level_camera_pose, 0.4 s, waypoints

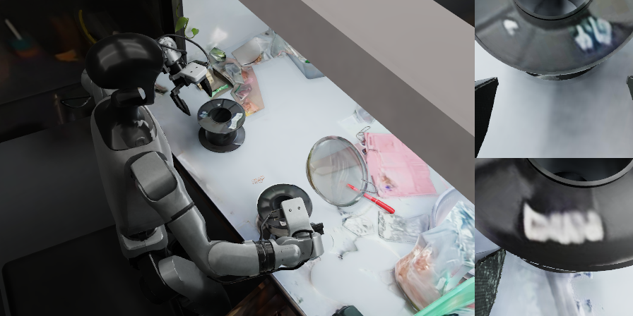R 125 1152 745, -14 73 67, 96 -7 27, 82. L -104 1116 1134, 48 80 -34, -64 5 -77, 82. Camera 1199, 0 76 64, 100 0 0
R531788436486573567596493527082 L474779534548580466436505423082

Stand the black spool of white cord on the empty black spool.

R522788447477566572595500531082 L489769514540574446419501441082
